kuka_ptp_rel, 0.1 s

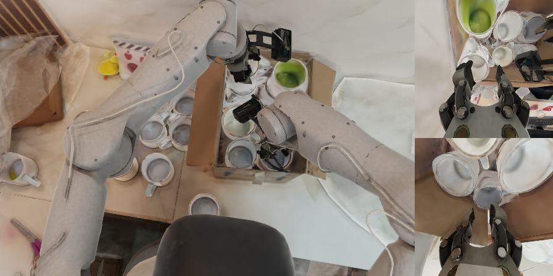R joints -145 73 135 -91 37 11 63, 390 -114 154, -11 -4 -99, 69 -72 -5, 34. L joints -6 -88 -14 -39 7 -47 -77, 560 -14 242, 4 -33 -94, -99 -15 0, 47. Camera 180 18 1228, 20 3 -98, 17 -99 0

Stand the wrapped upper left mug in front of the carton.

R: PTP_REL {A1 0.09, A2 -0.04, A3 0.02, A4 -0.05, A5 0.01, A6 0.02, A7 0.02}
R: GRIP(33.0)
L: PTP_REL {A1 0.11, A2 0.28, A3 0.03, A4 -0.45, A5 0.05, A6 0.19, A7 0.09}
L: GRIP(45.6)
